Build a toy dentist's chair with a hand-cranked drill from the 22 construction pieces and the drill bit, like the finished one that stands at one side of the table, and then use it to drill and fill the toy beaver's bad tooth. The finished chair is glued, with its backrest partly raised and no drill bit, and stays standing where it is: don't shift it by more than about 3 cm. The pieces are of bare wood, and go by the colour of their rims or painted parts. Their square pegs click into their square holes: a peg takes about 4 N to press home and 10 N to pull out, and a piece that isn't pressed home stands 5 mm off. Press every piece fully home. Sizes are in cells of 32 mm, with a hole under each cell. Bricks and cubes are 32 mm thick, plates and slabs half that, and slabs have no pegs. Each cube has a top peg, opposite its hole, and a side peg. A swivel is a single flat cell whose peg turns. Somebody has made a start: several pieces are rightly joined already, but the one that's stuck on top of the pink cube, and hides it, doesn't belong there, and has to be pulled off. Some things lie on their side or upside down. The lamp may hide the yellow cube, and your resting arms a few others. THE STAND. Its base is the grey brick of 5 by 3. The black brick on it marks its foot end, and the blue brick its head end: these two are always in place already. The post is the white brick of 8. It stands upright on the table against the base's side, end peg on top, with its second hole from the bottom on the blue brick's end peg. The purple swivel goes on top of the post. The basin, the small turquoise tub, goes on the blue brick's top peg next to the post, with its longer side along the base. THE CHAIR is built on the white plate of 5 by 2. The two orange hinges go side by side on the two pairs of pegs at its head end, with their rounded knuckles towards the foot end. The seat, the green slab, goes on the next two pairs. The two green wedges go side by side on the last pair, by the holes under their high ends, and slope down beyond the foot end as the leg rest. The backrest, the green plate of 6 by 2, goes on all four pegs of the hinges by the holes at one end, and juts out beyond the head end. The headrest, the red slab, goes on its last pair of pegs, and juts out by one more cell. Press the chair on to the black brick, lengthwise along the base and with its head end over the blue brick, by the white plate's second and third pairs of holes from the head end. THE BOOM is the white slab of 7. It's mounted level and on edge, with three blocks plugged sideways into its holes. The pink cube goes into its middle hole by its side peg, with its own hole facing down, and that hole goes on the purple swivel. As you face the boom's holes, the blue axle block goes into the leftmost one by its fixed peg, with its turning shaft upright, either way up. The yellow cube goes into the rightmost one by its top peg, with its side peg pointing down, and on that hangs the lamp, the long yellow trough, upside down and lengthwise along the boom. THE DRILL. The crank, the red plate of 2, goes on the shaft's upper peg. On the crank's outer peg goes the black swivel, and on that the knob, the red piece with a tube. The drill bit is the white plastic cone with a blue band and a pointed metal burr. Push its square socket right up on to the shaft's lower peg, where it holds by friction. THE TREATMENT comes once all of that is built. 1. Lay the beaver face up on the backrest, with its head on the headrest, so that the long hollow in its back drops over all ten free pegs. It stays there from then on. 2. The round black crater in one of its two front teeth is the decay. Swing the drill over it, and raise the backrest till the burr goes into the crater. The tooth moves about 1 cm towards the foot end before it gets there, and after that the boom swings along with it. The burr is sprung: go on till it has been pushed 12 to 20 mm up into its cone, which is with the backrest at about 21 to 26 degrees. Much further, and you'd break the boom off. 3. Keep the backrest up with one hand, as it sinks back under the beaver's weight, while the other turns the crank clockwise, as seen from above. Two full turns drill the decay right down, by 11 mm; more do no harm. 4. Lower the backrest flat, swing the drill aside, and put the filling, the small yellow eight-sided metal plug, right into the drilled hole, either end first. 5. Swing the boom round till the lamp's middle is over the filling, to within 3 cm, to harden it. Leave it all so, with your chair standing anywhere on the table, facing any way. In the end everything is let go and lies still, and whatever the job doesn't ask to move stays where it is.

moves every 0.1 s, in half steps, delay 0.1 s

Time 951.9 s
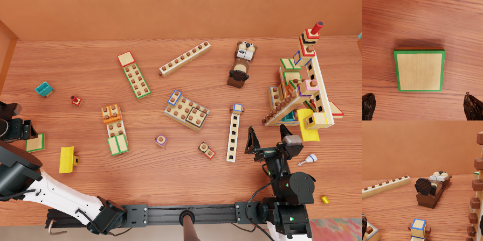C570 R566653302489504599599509510096 L360683301500600500598500519083

L503528493498498498500
L506548489496496497500
L511550484495496495500
L508544489
L503538494
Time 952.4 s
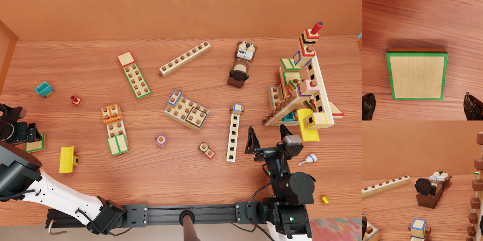C570 R566653302489504599599509510096 L361690300501600498598499520083

L503534496
L503530496
L500526498
L498522500500500500500
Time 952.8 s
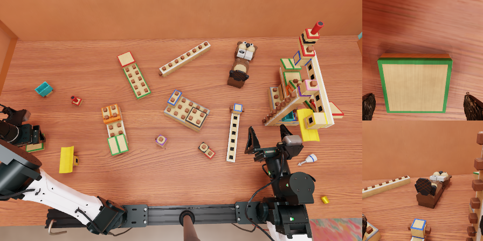C570 R566653302489504599599509510096 L361695300501600498598499520083

L498522500
L500518498
L500516500500500500500
L495516503502500502500
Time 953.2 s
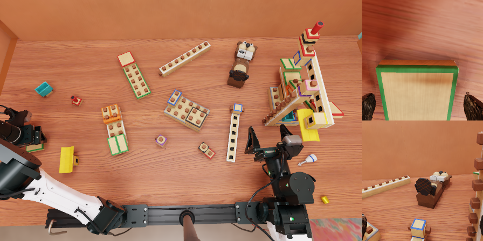C570 R566653302489504599599509510096 L361697300501600499598500521083

L497512504
L500510500
L502508498
L502508498
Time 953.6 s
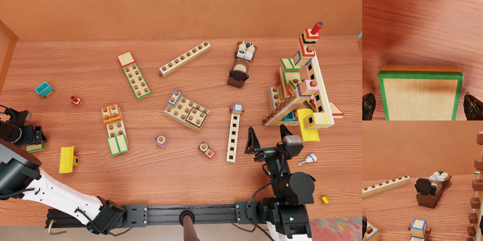C570 R566653302489504599599509510096 L360698301499600500598501521083

L502506498
L502506498
L502506500
L502506500
L502506500
L502506500
L502506500
L502506500
L502506500
L502504500
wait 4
L500500500498500500460
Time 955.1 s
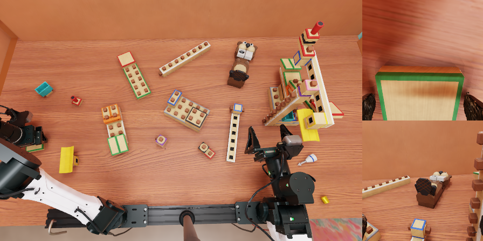C570 R566653302489504599599509510096 L360699300500600500598500521083

L500500500498500500460
L500500500500500500460
L500500500500500500460
L500500500500500500460
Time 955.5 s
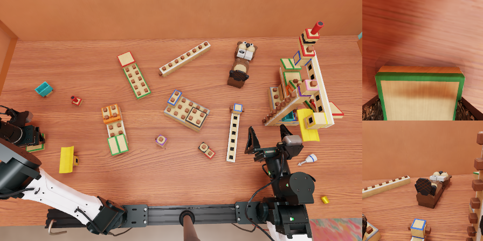C570 R566653302489504599599509510096 L360699300500600499598500521062

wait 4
L497486504502500502490
L493474505503500505490
L499460508
L502444511
L527428519503500505490
L543414530507500507490
L559406544510500512490
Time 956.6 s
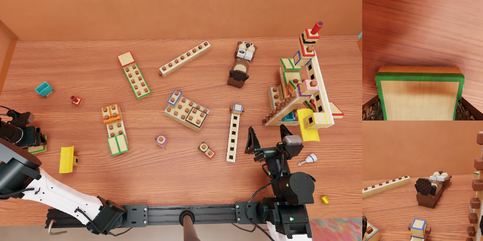C570 R566653302489504599599509510096 L363698299503600497598498522062

L573410542510498512490
L575426532509496508490
L578436521507496505490
L581440515505496505490
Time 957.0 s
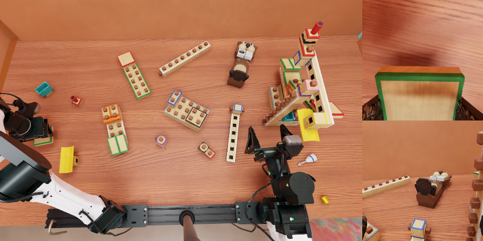C570 R566653302489504599599509510096 L374689305500600499598500522062

L583440514507496505490
L583440512507496505490
L584444506507494505490
L583448503507494503490
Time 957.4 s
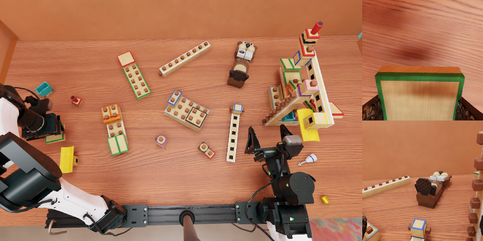C570 R566653302489504599599509510096 L388684306500600499597500523062

L585452504507494503490
L587456502507494503490
L585460502507494503490
L586466510507494503490
